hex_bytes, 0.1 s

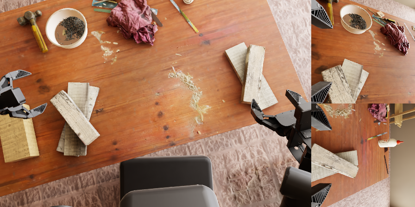R 341 778 169, -19 56 80, 97 -4 25, 108. L -435 783 194, 34 80 50, 36 38 -85, 108. Camera 945, -4 98 17, 100 4 0

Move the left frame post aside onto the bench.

80080080080080080000084484B85272F7CA980000
